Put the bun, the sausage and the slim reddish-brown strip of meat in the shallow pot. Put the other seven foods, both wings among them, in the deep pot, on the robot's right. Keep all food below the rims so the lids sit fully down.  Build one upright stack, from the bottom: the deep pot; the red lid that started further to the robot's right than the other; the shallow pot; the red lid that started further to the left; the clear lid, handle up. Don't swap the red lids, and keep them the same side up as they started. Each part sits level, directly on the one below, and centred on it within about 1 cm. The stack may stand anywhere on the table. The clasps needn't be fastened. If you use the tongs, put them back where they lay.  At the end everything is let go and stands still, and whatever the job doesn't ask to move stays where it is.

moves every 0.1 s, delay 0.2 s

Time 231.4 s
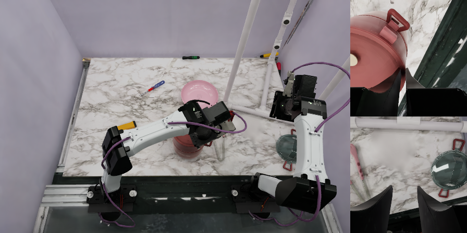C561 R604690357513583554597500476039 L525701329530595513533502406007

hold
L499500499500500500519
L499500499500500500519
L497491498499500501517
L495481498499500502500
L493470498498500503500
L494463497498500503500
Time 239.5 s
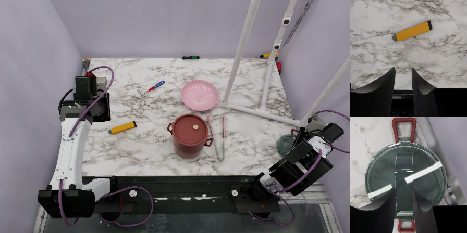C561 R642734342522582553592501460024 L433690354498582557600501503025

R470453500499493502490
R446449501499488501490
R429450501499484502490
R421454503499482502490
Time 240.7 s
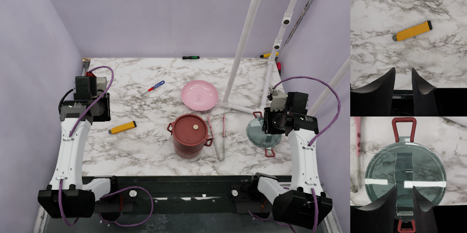C561 R594701349495585553600500509024 L433690354498582557600501503025

R440468504502486501490
R436468504502486501490
R433468504502485501490
R428468503502485502490
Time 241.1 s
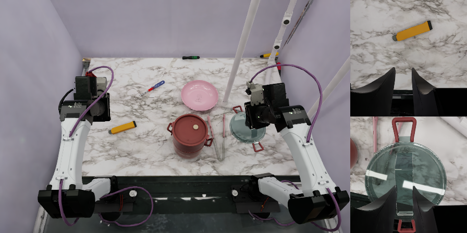C561 R576693350485584552596500529024 L433690354498582557600501503025

R425468502503484502490
R429474501503487503490
R435479500504489503490
R454490499503494503490
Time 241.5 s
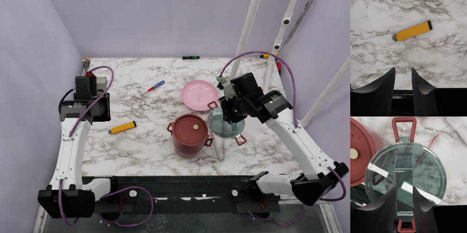C561 R549684352472584546585499552024 L433690354498582557600501503025

R468498498502497503490
R484498499502501503490
R491494502503502504490
R494492504504502504490
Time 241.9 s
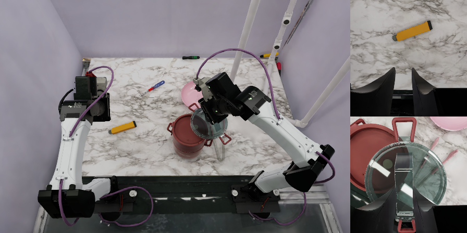C561 R534683350468585542579499561024 L433690354498582557600501503025

R495492505504502504490
R495492505504501504490
R494492504504501504490
R494492504504501504490
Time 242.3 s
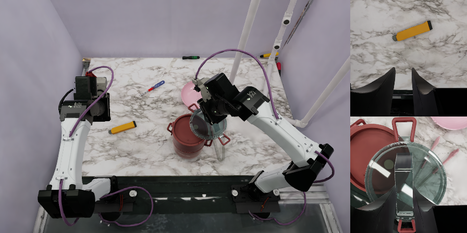C561 R533683350469585542580499560024 L433690354498582557600501503025

R495493503503500503490
R498494502503500503490
R500495501
R501496500
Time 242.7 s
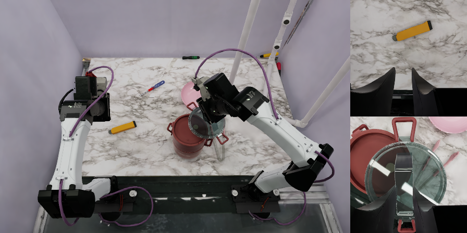C561 R532683351467584544580500560024 L433690354498582557600501503025

R502497499
R502498498
R502500499
R502501499
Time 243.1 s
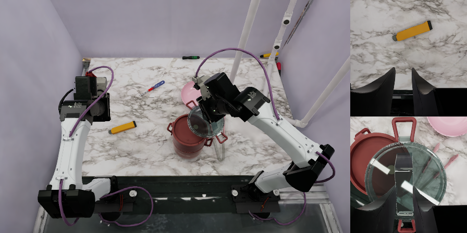C561 R531682351466582546580500560024 L433690354498582557600501503025

R501503500
R501503500
R501503499
R501503500
R501503499
R501502500
hold
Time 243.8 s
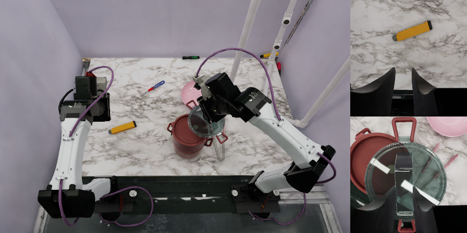C561 R532681351466582546580500560024 L433690354498582557600501503025

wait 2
R491504497
R482508494
R473510492
R466512492500502500490
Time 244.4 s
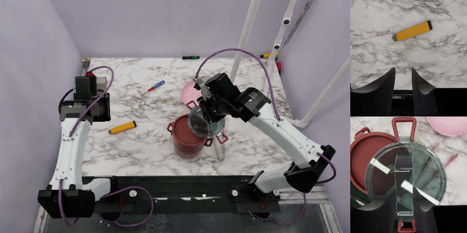C561 R532681351466582546580500560024 L433690354498582557600501503025

R465513496500504500490
R466513499501505501490
R475512502501504502490
R482512503501504502490
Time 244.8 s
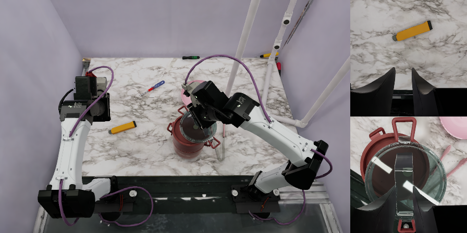C561 R523684347465582545578499563024 L433690354498582557600501503025

R491515504500503501490
R497519503499503499490
R498515502
R498508502
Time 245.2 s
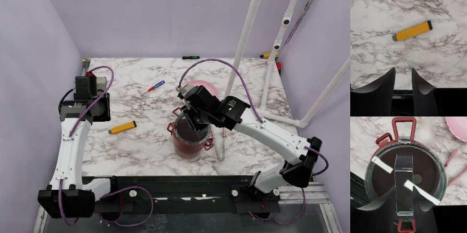C561 R518688346465582546579499562024 L433690354498582557600501503025

R497502503
R497502503
R498503502
R498503502
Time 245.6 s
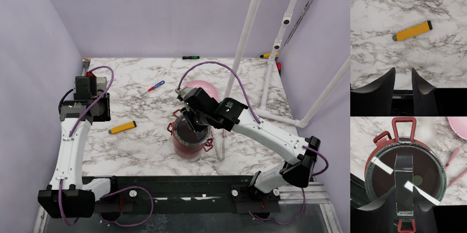C561 R518690346466582545579499561024 L433690354498582557600501503025

R498503502
R499503501
R499503501
R499503500
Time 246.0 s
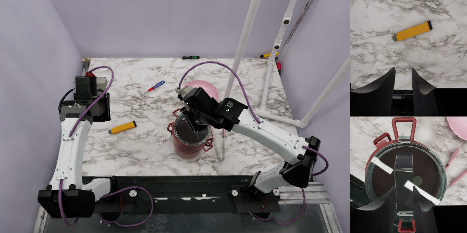C561 R518690347466582546580500560024 L433690354498582557600501503025

R499503500
hold
hold
hold
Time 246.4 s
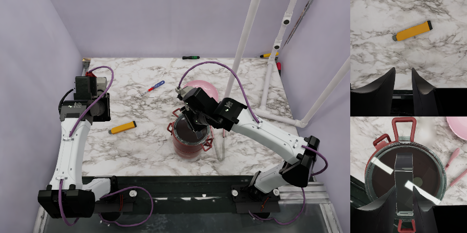C561 R518690347466582546580500560024 L433690354498582557600501503025

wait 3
R500500499500500499523
R500500499500500500523
R502491498500500499521
R504482497499500499500
R506471497
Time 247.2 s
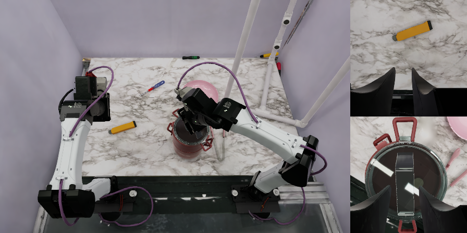C561 R517691347466582546580499560044 L433690354498582557600501503025

R507462496499500498500
R506462497499500499500
R504467498500500500500
R506481497
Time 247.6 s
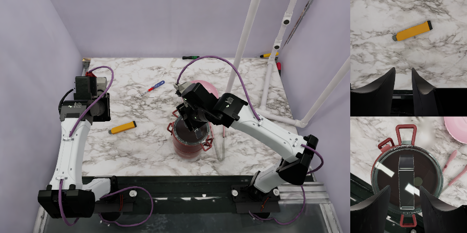C561 R516683348465581547580500560046 L433690354498582557600501503025

R508491495
R508496495498500498500
R507495496
R506494497
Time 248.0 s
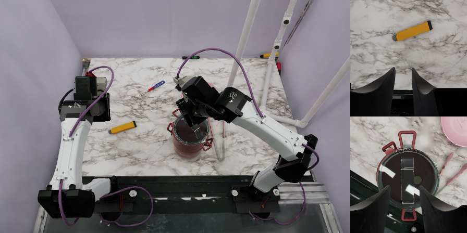C561 R516678348465581547580500560046 L433690354498582557600501503025

R505494497
R504494498
R503496498
R502498499
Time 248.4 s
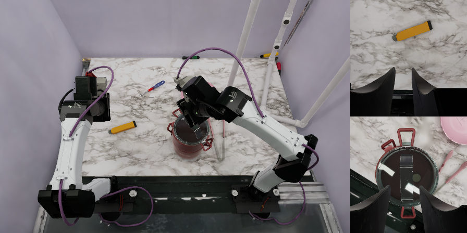C561 R516678347466581547580499560046 L433690354498582557600501503025

hold
hold
hold
hold
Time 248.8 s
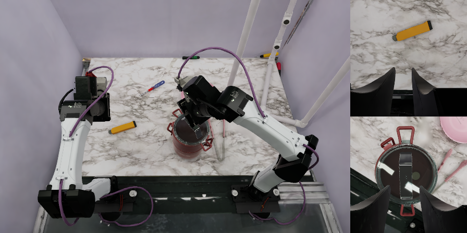C561 R517677347466582546580499560046 L433690354498582557600501503025

R504490501500501500500
R509480502499503500500
R527482505498507500510
R546492508497512499510
R568508509495517497520
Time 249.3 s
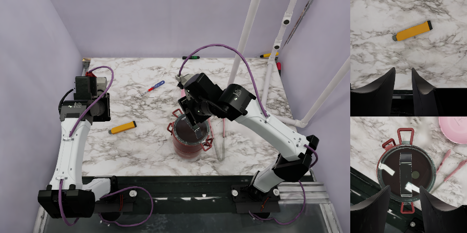C561 R518672347465581548581500559047 L433690354498582557600501503025

R581512507495519498514
R585514506496521500520
R584517507498521500512
R579522507498519499513
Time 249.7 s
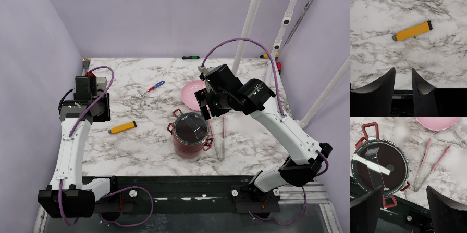C561 R537672352476582551591500542070 L433690354498582557600501503025

R575524508499517499506
R570523511501516500505
R567522513503516500500
R565521513504516499500
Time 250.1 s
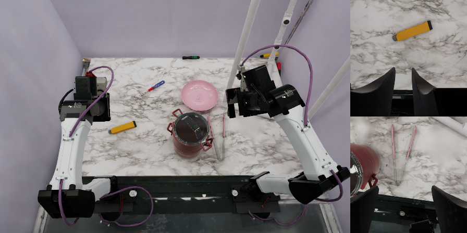C561 R566678354491585553599501515084 L433690354498582557600501503025

R565521513505515499500
R560520512504514499500
R555519511504512499500
R540515508503508499500
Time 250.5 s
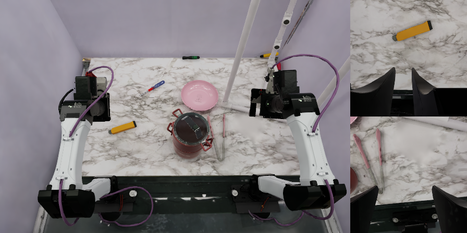C561 R589685355506585553599500489085 L433690354498582557600501503025

R530513506502505499500
R516510505
R507508505
R501508505501497499500
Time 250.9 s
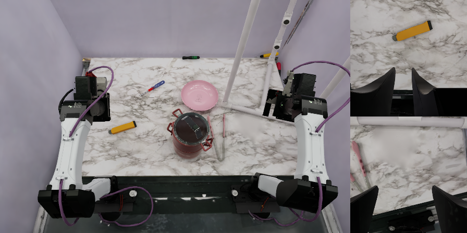C561 R603688356514584552597500474085 L433690354498582557600501503025

R500507505501497499500
R500507504
R500507504
R500505503
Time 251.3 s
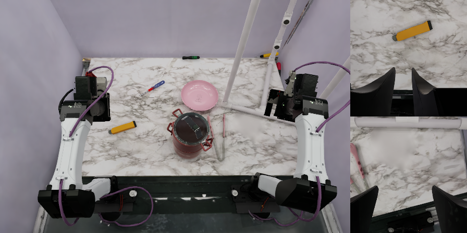C561 R604689356514584553597500474085 L433690354498582557600501503025

R499502503
R499499502
hold
hold
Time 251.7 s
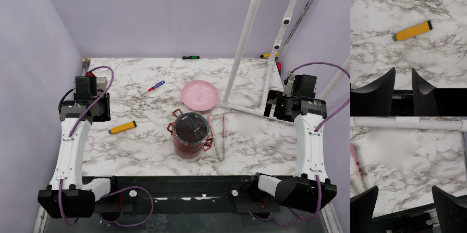C561 R604690357514584553597499476085 L433690354498582557600501503025

hold
hold
hold
hold
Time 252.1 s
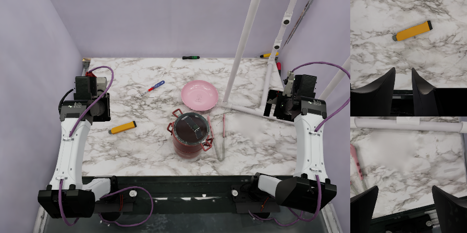C561 R604690357514583554597499476085 L433690354498582557600501503025

hold
hold
hold
hold
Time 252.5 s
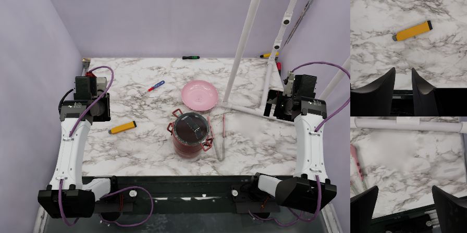C561 R604690357514583554597499476085 L433690354498582557600501503025

hold
hold
hold
hold
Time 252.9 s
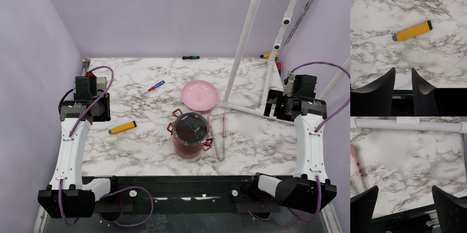C561 R604690357514583554597499476085 L433690354498582557600501503025

done
